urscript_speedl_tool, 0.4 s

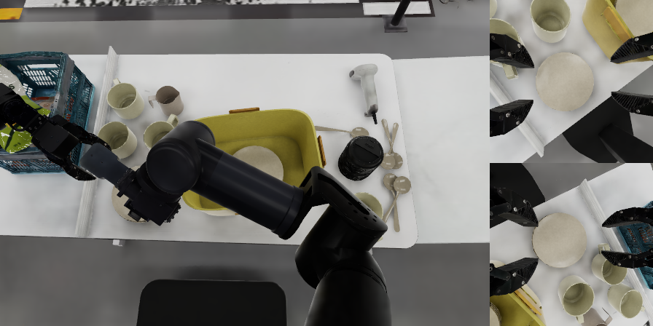R -258 706 182, -32 92 23, 56 -2 83, 53. L -400 720 265, 27 95 -17, -58 1 -82, 53. Camera 845, -5 94 35, 100 5 0

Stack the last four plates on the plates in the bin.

speedl(in_tool([-0.069, -0.032, 0.144, -0.11, -0.14, 0.36]), a=5) # right
rq_move(90) # right
speedl(in_tool([-0.042, -0.050, 0.150, -0.13, -0.05, 0.39]), a=5) # left
rq_move(91) # left
